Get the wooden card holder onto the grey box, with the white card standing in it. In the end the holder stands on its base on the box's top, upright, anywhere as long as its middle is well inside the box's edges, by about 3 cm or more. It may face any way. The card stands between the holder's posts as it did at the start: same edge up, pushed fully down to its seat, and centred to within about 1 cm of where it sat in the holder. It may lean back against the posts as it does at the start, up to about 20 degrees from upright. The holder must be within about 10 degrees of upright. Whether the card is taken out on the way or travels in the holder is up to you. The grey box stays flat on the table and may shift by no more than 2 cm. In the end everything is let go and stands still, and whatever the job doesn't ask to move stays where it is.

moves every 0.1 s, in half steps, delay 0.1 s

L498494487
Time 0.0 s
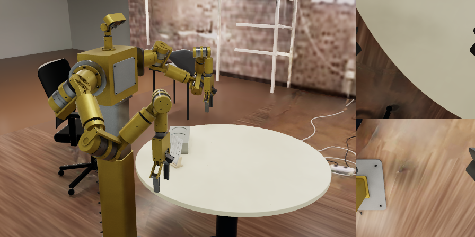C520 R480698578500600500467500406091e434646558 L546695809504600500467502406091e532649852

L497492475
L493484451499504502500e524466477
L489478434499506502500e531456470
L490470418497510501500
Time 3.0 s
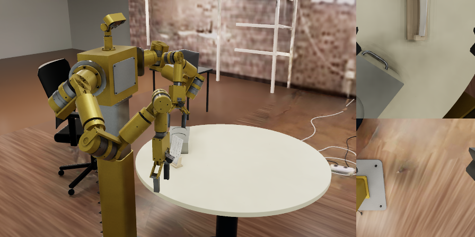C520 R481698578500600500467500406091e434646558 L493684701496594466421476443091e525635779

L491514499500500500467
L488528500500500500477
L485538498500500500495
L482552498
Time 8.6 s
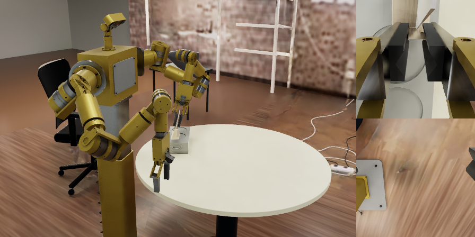C520 R481698578500600500467500406091e434646558 L495689735477595480403478507012e536640804

L528502576501530503500
L524514567499516502500
L522528556e494536555
L513534536e489538533
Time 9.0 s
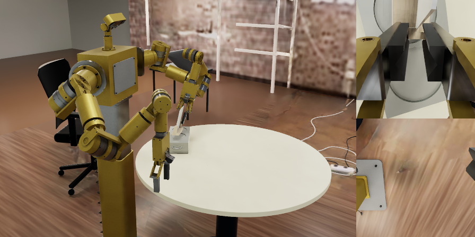C520 R481698578500600500467500406091e434646558 L500691750473595484406477525012e538642814

L502534513
L497524505
L498514503
L500510500
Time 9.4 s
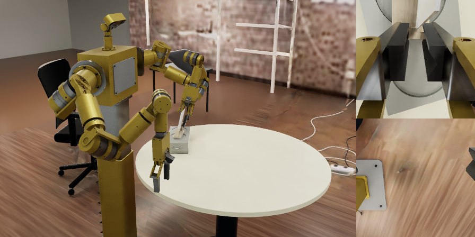C520 R481698578500600500467500406091e434646558 L501696753473595484406477524012e536648819

L500510500
L499508502
L499508502
L499506502e494510494
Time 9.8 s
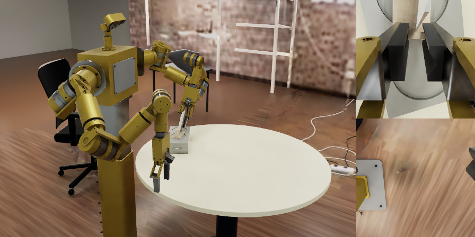C520 R481698578500600500467500406091e434646558 L501698753473595483406477524012e535649820

L499506502e495510492
L497504501
hold
hold
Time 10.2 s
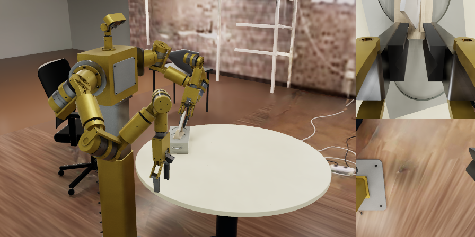C520 R481698578500600500467500406091e434646558 L502698753473595483405477524013e534650819

L499502502503500499507
hold
L499502502500502500514
L499500502
hold
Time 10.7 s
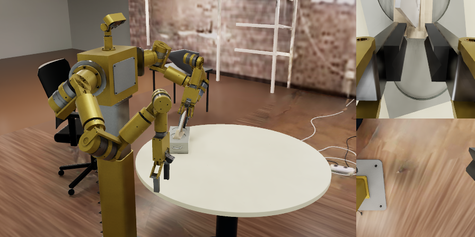C520 R481698578500600500467500406091e434646558 L501698753473595484406477524020e534650819

L501498498500500500496
L500500500500500500513
L500500500500500500514
L503488502500500500527e499502490
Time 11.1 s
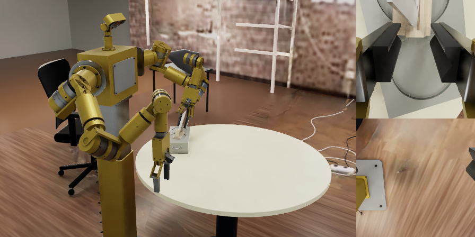C520 R481698578500600500467500406091e434646558 L501699753473595484406477524031e534650819

L507476504500500500519e503494488
L510454504499500502532
L519438507500500500523
L526422507498500499530
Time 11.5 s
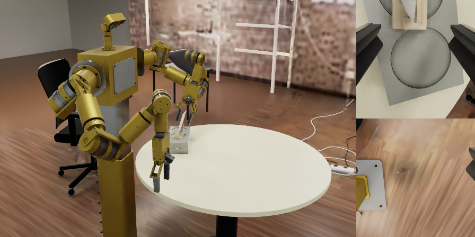C520 R481698578500600500467500406091e434646558 L503692755472595485406476524066e536646817

L528412508498498499519
L526420507498498499512
L523432505
L517454503
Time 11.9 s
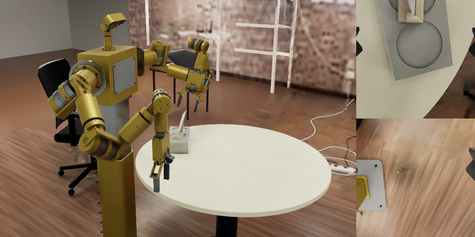C520 R481698578500600500467500406091e434646558 L507676757472595485406476524090e541635815

L511470502
L504484500
L503496499e503488507
Le503492507
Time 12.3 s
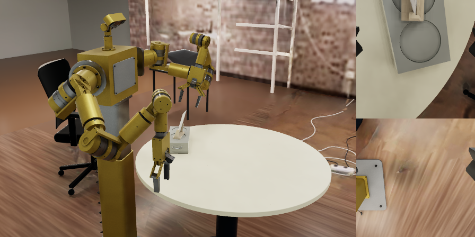C520 R481698578500600500467500406091e434646558 L509670757472595484406477524090e542630814

hold
hold
hold
hold
